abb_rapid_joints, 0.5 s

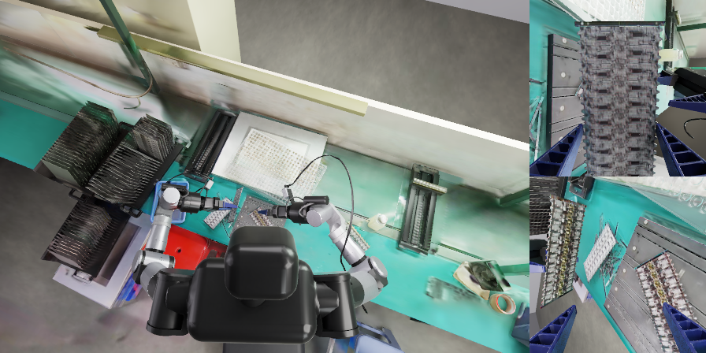R joints -18 -40 26 -107 -76 56 -69, 335 -30 133, 24 76 -60, 16 -64 -75, 86. L joints -22 36 -7 -75 98 81 99, 354 123 137, 8 -88 -47, -12 -48 87, 74. Camera 20 -39 1330, 38 1 -93, 1 -100 -1
T_ROB_R: MoveAbsJ [-18.1,-39.9,25.9,-107.4,-76.2,56.0,-68.9], vmax, fine, tool0;
T_ROB_R: g_MoveTo 86.4;
T_ROB_L: MoveAbsJ [-21.8,36.3,-6.7,-75.5,98.4,81.3,99.2], vmax, fine, tool0;
T_ROB_L: g_MoveTo 74.2;

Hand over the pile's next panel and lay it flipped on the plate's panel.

T_ROB_R: MoveAbsJ [-14.4,-35.8,18.0,-98.2,-95.6,55.1,-77.0], vmax, fine, tool0;
T_ROB_R: g_MoveTo 87.1;
T_ROB_L: MoveAbsJ [-17.6,26.7,-3.5,-72.3,107.6,79.0,96.5], vmax, fine, tool0;
T_ROB_L: g_MoveTo 33.8;
